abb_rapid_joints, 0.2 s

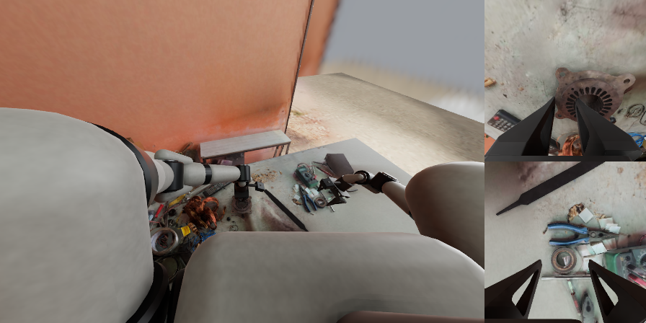R joints -7 53 -10 -77 -16 -27 -77, 435 -345 63, -8 43 -90, 99 17 0, 79. L joints -44 16 -80 -71 4 48 -39, 453 61 22, -1 0 -100, -100 -6 1, 33. Torso joints 689. Base. Camera 63 60 691, 70 0 -72, 0 -100 1
T_ROB_R: MoveAbsJ [-6.8,53.2,-10.2,-77.1,-15.6,-27.3,-76.8], vmax, fine, tool0;
T_ROB_R: g_MoveTo 78.7;
T_ROB_L: MoveAbsJ [-44.0,15.7,-80.1,-71.1,3.7,48.3,-38.7], vmax, fine, tool0;
T_ROB_L: g_MoveTo 32.5;
Set_torso [689.1];
Set_base [0.0,0.0,0.0];

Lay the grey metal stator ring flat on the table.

T_ROB_R: g_MoveTo 79.0;
T_ROB_L: MoveAbsJ [-44.0,15.9,-80.4,-71.7,3.6,48.4,-38.7], vmax, fine, tool0;
T_ROB_L: g_MoveTo 0.0;
